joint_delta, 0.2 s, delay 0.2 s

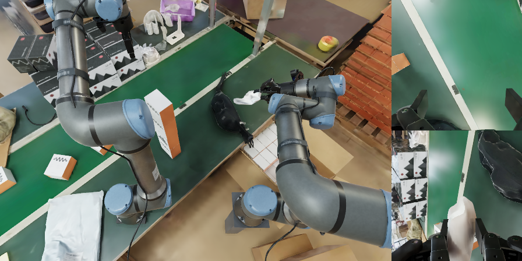R joints -104 -79 -121 -53 143 23, 434 -302 330, 35 73 -58, -30 -50 -81, 33. L joints -79 -105 -56 -111 91 -98, 586 260 446, -3 2 -100, 95 31 -2, 88. Camera -190 -45 1094, 50 2 -87, 1 -100 -2

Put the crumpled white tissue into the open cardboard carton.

R340508436497469444467
